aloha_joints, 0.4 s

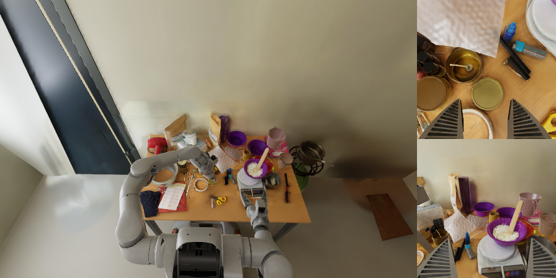R joints -143 4 9 -166 5 -25 7, 355 -263 237, 93 0 -37, 0 -100 0, 119. L joints -9 22 95 -81 -120 58 39, 527 -28 71, 20 -17 -97, -65 -76 0, 77. Camera -124 -30 1293, 63 2 -78, 2 -100 0
[-0.158, 0.382, 1.658, -1.421, -2.088, 1.006, 0.687, 0.64, -2.499, 0.076, 0.155, -2.903, 0.082, -0.439, 0.114, 0.99]

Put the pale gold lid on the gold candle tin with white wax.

[-0.140, 0.357, 1.666, -1.384, -2.050, 0.995, 0.654, 0.65, -2.499, 0.076, 0.155, -2.903, 0.082, -0.439, 0.114, 0.99]
